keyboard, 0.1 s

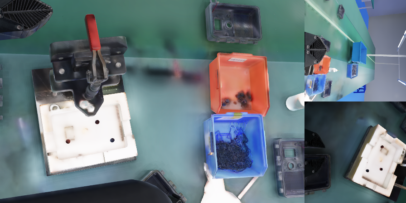R 211 780 -56, -30 89 33, 77 2 64, 20. L 1 486 200, 94 21 28, 28 0 -96, 0. Camera 866, 28 94 19, 96 -28 0

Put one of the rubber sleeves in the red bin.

R> a17 r1 w20 i2 j3
